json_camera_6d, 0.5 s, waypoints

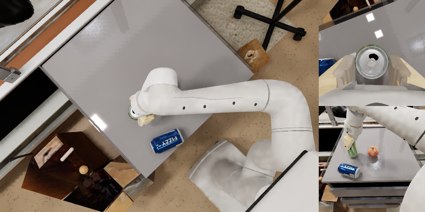R -80 20 898, -34 22 91, -37 -92 8, 70. Camera 1001, 0 -8 -100
{"arm": {"position": [-0.080, 0.020, 0.898], "rotation": [-0.864, 0.312, -0.396, -0.371, -0.925, 0.082], "gripper": 0.070}}

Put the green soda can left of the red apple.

{"arm": {"position": [-0.079, 0.024, 0.908], "rotation": [-0.860, 0.316, -0.400, -0.377, -0.923, 0.081], "gripper": 0.100}}
